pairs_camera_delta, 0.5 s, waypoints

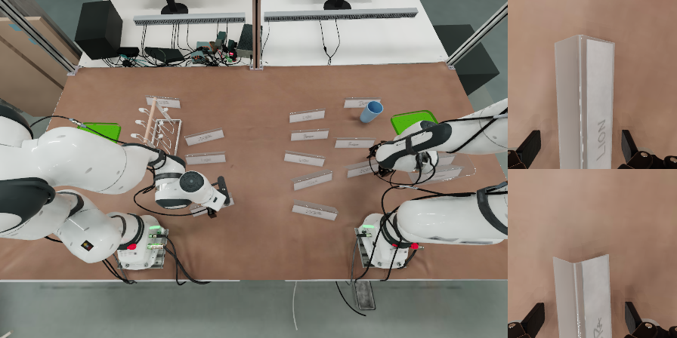R 593 -15 987, 1 35 94, 19 92 -35, 88. L -198 162 928, -1 35 93, 30 89 -33, 89. Camera 936, -1 -35 -94

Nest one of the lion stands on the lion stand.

R: position x=+9 y=-2 z=+5 rotation rx=-0.3 ry=-0.5 rz=-1.4 grip=+1 | L: position x=+3 y=+3 z=+2 rotation rx=+0.1 ry=+0.9 rz=-0.1
